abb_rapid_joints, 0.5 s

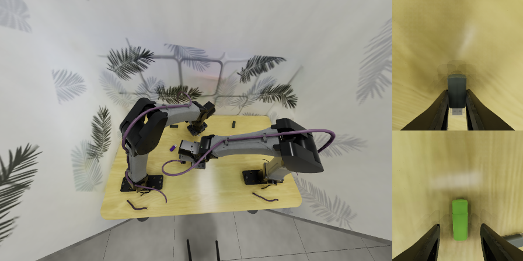R joints 74 108 67 -42 0 -10, 97 34 29, 4 12 -99, 99 -11 2, 44. L joints -48 118 83 -51 -4 -82, 275 24 34, 11 0 -99, 55 -83 6, 18. Camera -46 61 645, 48 -5 -88, -5 -100 3
T_ROB_R: MoveAbsJ [74.2,108.4,67.2,-41.7,0.1,-9.6], vmax, fine, tool0;
T_ROB_R: g_MoveTo 44.3;
T_ROB_L: MoveAbsJ [-48.0,118.2,82.8,-50.5,-4.2,-81.5], vmax, fine, tool0;
T_ROB_L: g_MoveTo 17.8;

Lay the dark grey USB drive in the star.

T_ROB_R: MoveAbsJ [74.2,108.4,67.2,-41.7,-0.5,-9.6], vmax, fine, tool0;
T_ROB_R: g_MoveTo 44.8;
T_ROB_L: MoveAbsJ [-47.9,118.5,82.8,-50.5,-5.0,-82.1], vmax, fine, tool0;
T_ROB_L: g_MoveTo 11.2;
